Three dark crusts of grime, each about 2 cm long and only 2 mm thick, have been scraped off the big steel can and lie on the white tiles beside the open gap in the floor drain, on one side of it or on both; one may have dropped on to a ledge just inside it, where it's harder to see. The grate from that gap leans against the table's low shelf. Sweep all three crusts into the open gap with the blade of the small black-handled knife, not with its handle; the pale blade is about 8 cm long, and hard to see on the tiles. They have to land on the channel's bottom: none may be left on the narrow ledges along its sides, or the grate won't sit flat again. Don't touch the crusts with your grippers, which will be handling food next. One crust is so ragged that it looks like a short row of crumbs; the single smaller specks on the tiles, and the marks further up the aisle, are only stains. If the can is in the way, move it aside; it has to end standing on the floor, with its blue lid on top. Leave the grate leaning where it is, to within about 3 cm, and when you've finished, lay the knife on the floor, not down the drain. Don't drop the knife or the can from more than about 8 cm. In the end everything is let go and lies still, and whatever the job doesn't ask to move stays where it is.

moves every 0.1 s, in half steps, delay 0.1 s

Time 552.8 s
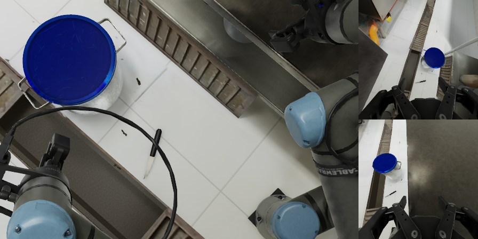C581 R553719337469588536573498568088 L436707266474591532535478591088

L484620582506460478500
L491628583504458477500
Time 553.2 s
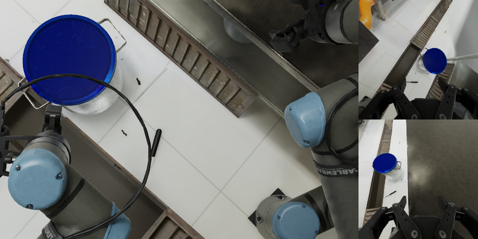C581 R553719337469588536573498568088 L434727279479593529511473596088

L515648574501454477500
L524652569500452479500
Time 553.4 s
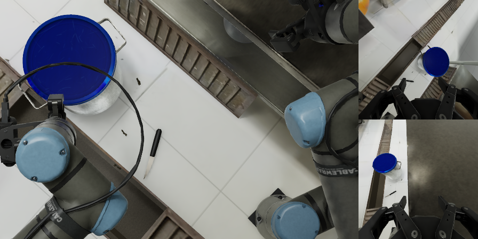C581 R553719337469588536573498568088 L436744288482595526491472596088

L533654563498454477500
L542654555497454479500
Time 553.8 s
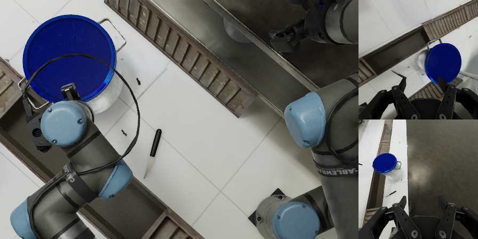C581 R553719337469588536573498568088 L441768297488597521463476590088

L559652530495454485500
L562648523495454485500
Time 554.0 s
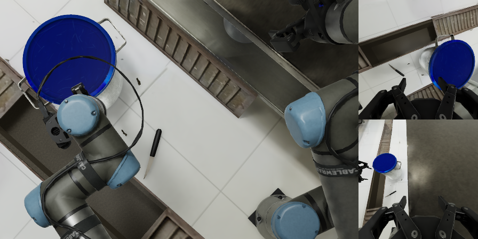C581 R553719337469588536573498568088 L447783301490598518449479584088

L565642514493456486500
L568638507492458488500
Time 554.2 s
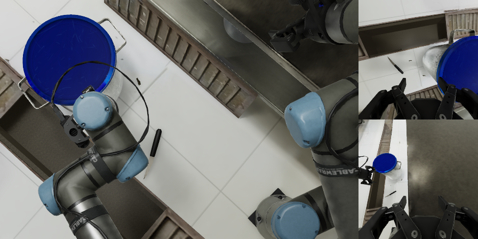C581 R553719337469588536573498568088 L452796302492599515437484576088

L569630500491460489500
L568624493492460491500
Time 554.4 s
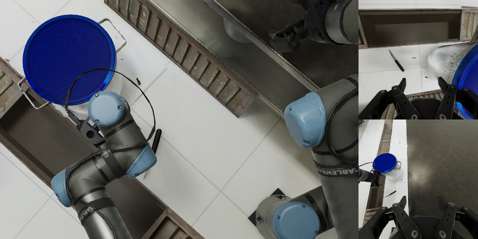C581 R553719337469588536573498568088 L459808303494599511427488567088

L564614487492462491500
L564604482492464493500
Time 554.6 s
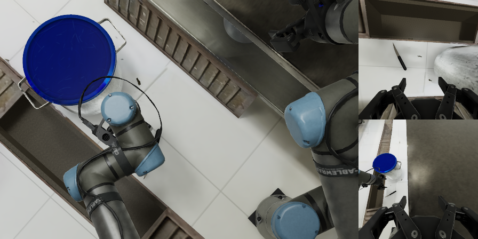C581 R553719337469588536573498568088 L465820302496600508418492557088

L560594480492468493500
L557586478494470495500
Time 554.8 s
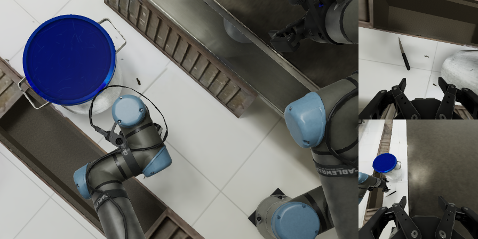C581 R553719337469588536573498568088 L472831300498600505411496545088

L548576478494474495500
L545564479494478498500
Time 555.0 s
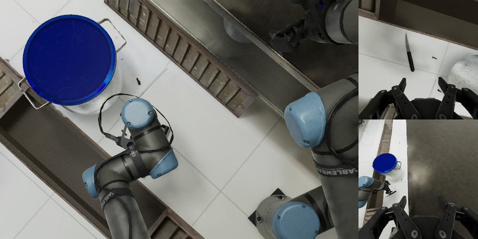C581 R553719337469588536573498568088 L477838298499600503407498538088

L537552482496482499500
L529542483496486499500
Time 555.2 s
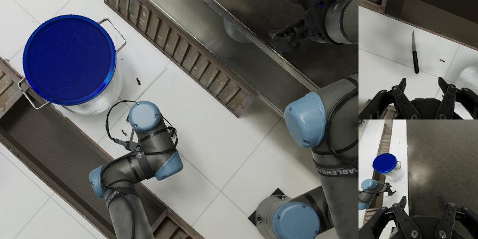C581 R553719337469588536573498568088 L480842297499600502406499533088

L519530487497488497500
L512518492498494499500
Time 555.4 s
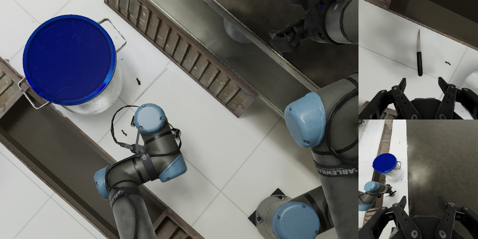C581 R553719337469588536573498568088 L482846295500600500404500529088

L507508498
L503504500
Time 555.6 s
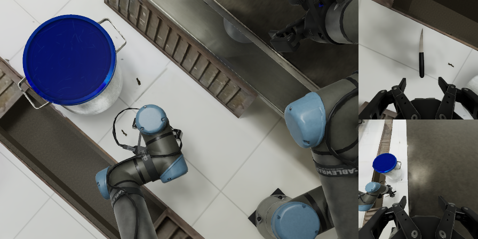C581 R553719337469588536573498568088 L483847294500600500404500527088

hold
hold
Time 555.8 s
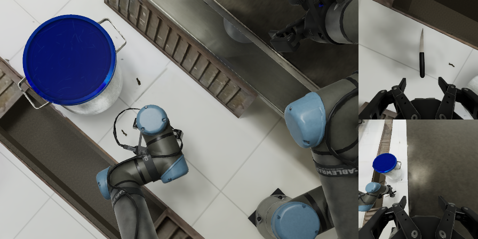C581 R553719337469588536573498568088 L483847294500600500404500527088

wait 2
L498508496500500500466
L497516495500500500466
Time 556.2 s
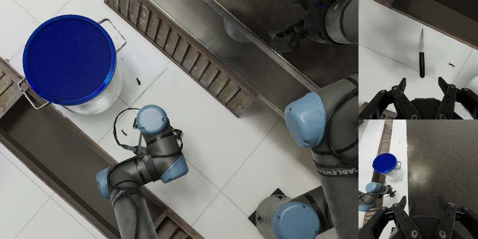C581 R553719337469588536573498568088 L483847294500600500404500527087

L495520493500500500467
L495518496500500500483
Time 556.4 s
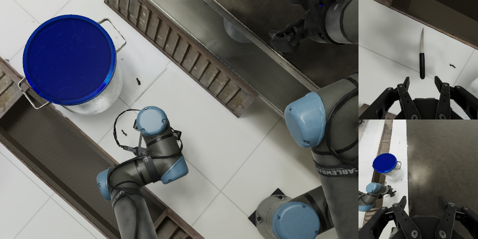C581 R553719337469588536573498568088 L483849294500600500404500527057

L495516496
L495514496
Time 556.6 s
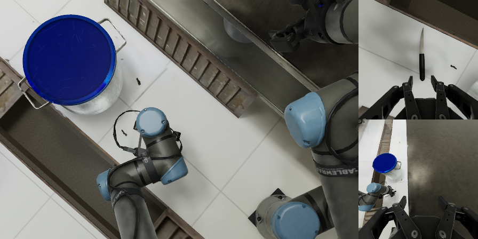C581 R553719337469588536573498568088 L483850293500600500404500527054

L495512496
L497510497500500500484
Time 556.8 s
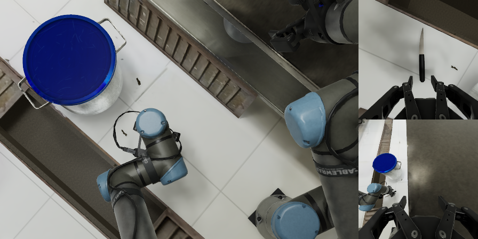C581 R553719337469588536573498568088 L482852293500600500404500527054

L498510499500500500484
L498510499500500500485
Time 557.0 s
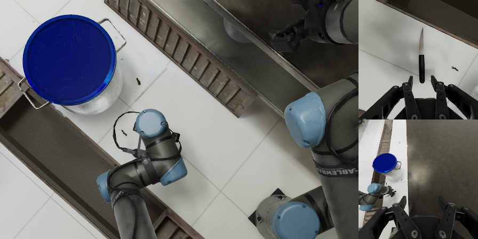C581 R553719337469588536573498568088 L482853293500600500404500527047

L498510499
L497508500
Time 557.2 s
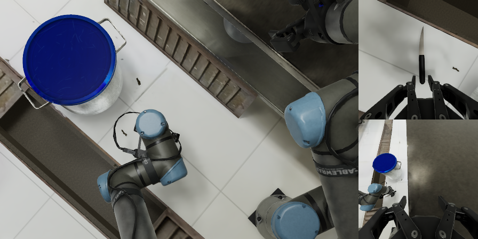C581 R553719337469588536573498568088 L482854293500600500404500527038

L497508500
L498506499
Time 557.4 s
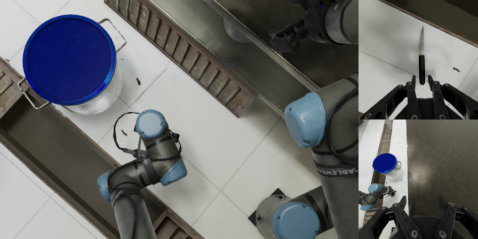C581 R553719337469588536573498568088 L482854293500600500404500527038

L498506499
L498506499
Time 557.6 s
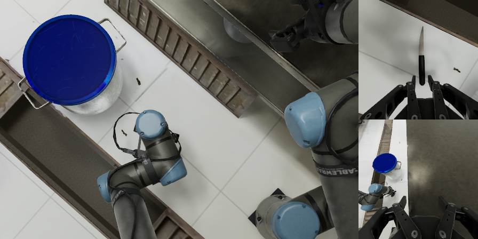C581 R553719337469588536573498568088 L482855293500600500404500527038

L497506500
L498506499
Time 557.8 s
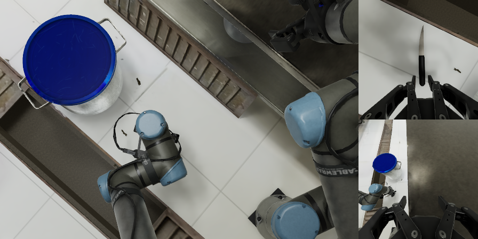C581 R553719337469588536573498568088 L482856293500600500404500527038

L498506499
L498506499
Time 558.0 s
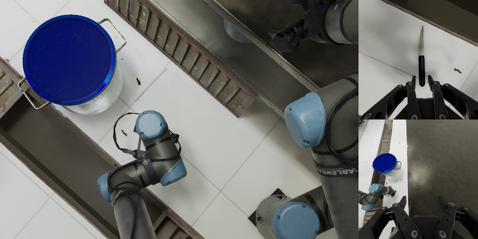C581 R553719337469588536573498568088 L482856293500600500404500527038

L497504500
L498504499
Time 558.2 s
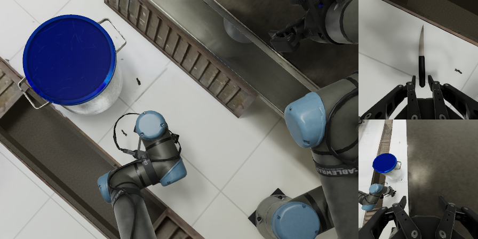C581 R553719337469588536573498568088 L482857293500600500404500527038

L498506499
L498506499
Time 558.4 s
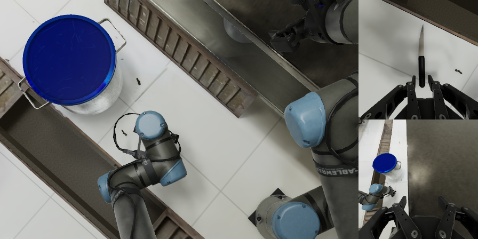C581 R553719337469588536573498568088 L482857292500600500404500527038

L499504502
hold
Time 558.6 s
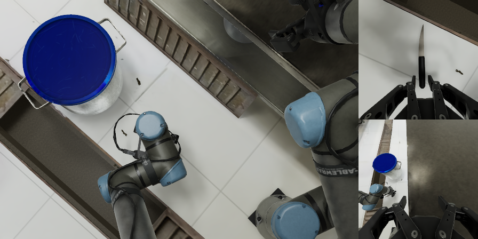C581 R553719337469588536573498568088 L482858292500600500404500527038

hold
hold
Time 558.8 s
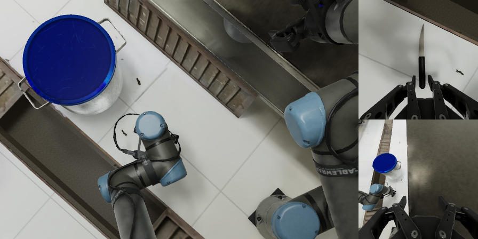C581 R553719337469588536573498568088 L482858292500600500404500527038

hold
L499498502500500500462
L500500500500500500462
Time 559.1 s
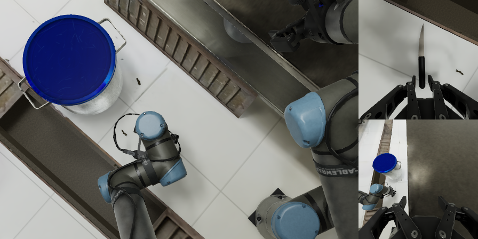C581 R553719337469588536573498568088 L482858292500600500404500527038

L500500500500500500463
L500500500500500500478
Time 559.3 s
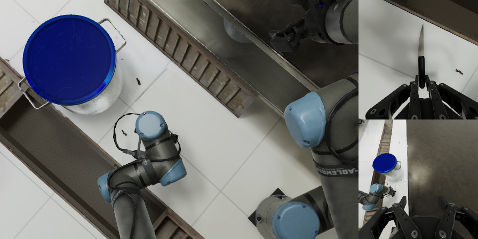C581 R553719337469588536573498568088 L481858293500600500404500527021

L500500500500500500482
L501500498500500500482
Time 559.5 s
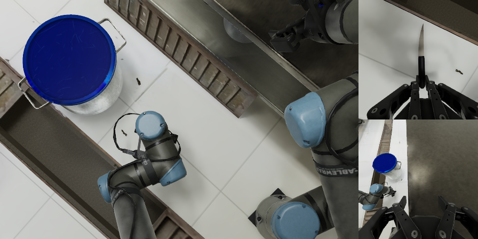C581 R553719337469588536573498568088 L481858293500600500404500527019

L500500500500500500482
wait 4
L500490500
L500480500
L500470500
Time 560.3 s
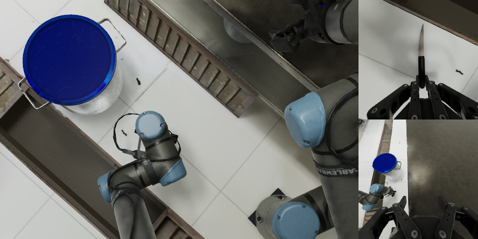C581 R553719337469588536573498568088 L482856292500600500404500527019

L499470502
L499480502500528500490
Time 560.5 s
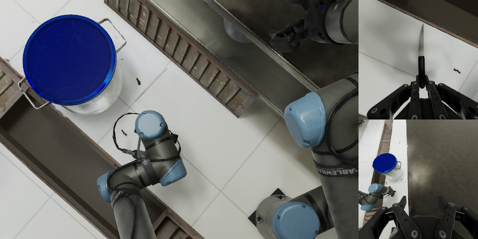C581 R553719337469588536573498568088 L482854292500600500404500527019

L499490502500556500490
L499498502500594500490
